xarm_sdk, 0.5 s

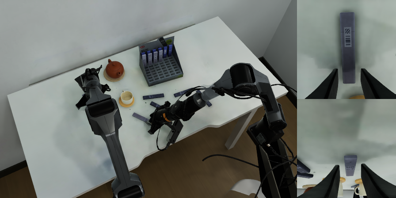R 274 81 25, 48 34 -81, -57 82 0, 31. L 469 272 26, 17 5 -98, 25 -97 0, 30. Camera -250 365 1123, 48 -25 -84, -46 -89 0
right.set_servo_cartesian([274.2, 81.1, 25.2, 179.8, 36.1, -145.2])
right.set_gripper_position(268)
left.set_servo_cartesian([469.2, 272.5, 26.0, -179.9, -10.4, 14.5])
left.set_gripper_position(260)

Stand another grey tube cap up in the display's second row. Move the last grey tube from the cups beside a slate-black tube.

right.set_servo_cartesian([276.4, 81.8, 13.6, 180.1, 36.4, -145.4])
right.set_gripper_position(275)
left.set_servo_cartesian([469.5, 271.0, 12.1, -180.3, -10.0, 14.6])
left.set_gripper_position(263)
